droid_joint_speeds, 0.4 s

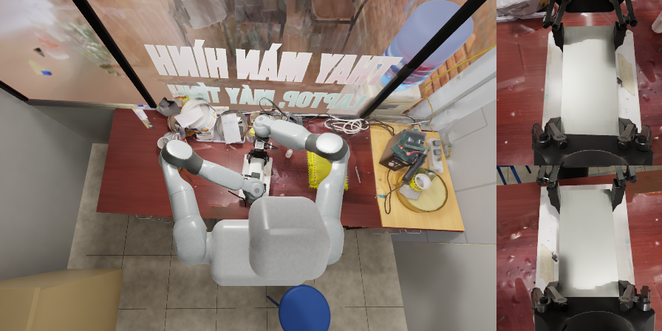R joints 31 75 -93 71 19 33 -69, 425 -23 132, -34 4 -94, 14 99 0, 78. L joints -26 -71 91 -120 -145 -14 -70, 315 -8 139, 33 -5 -94, -14 -99 0, 78. Camera 31 47 1413, 29 -2 -96, -1 -100 1

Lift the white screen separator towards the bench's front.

[0.03, 0.00, 0.01, -0.01, 0.04, 0.01, -0.04, 0.33, -0.04, 0.01, -0.02, -0.02, -0.04, 0.03, -0.01, 0.33]
